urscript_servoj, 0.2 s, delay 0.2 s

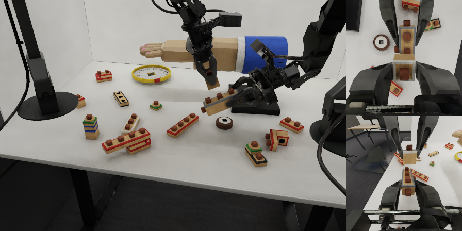R joints 3 17 51 71 67 -153, 215 -93 134, -21 86 -46, 98 21 -5, 31. L joints -52 -1 30 -17 43 37, 209 -31 199, 6 -38 -92, -98 -20 2, 31. Camera -451 -73 476, 84 17 -52, 20 -98 0
servoj([0.0599, 0.2900, 0.8844, 1.2318, 1.1774, -2.6639]) # right
rq_move(138) # right
servoj([-0.9019, -0.0204, 0.5225, -0.2952, 0.7430, 0.6386]) # left
rq_move(139) # left

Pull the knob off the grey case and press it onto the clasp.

servoj([0.3052, 0.3599, 0.7759, 1.3856, 1.0175, -2.6021]) # right
rq_move(255) # right
servoj([-0.6980, -0.1347, 0.6974, -0.2257, 0.8442, 0.8577]) # left
rq_move(255) # left
